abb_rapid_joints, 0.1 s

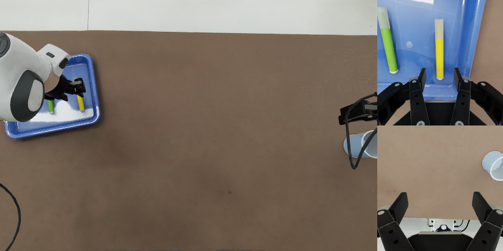R joints -4 0 5 -92 1 88 1, 538 -388 322, -8 3 -100, 1 -100 -3, 88. L joints 1 24 -8 -96 2 120 -18, 664 382 67, -2 -2 -100, 24 -97 1, 51. Camera 444 12 865, 15 -2 -99, 0 -100 2
T_ROB_R: MoveAbsJ [-4.1,0.5,4.5,-92.2,1.0,88.3,1.0], vmax, fine, tool0;
T_ROB_R: g_MoveTo 87.6;
T_ROB_L: MoveAbsJ [1.1,24.5,-7.9,-95.7,2.4,120.1,-18.5], vmax, fine, tool0;
T_ROB_L: g_MoveTo 50.7;

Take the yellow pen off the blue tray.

T_ROB_L: MoveAbsJ [0.4,27.3,-7.4,-94.6,3.7,122.3,-20.2], vmax, fine, tool0;
T_ROB_L: g_MoveTo 50.6;
